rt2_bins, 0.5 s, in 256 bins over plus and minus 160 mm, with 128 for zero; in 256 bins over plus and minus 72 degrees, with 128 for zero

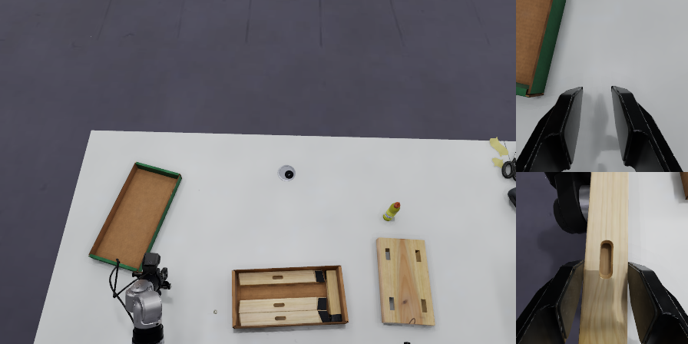R 58 -254 30, 2 64 -77, 100 -9 -4, 34. L 278 324 68, 54 -3 -84, -5 -100 0, 24. Camera 42 37 1137, 45 2 -89, 1 -100 -2

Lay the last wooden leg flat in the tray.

0 193 188 172 134 112 147 255 128 128 128 128 128 128 183
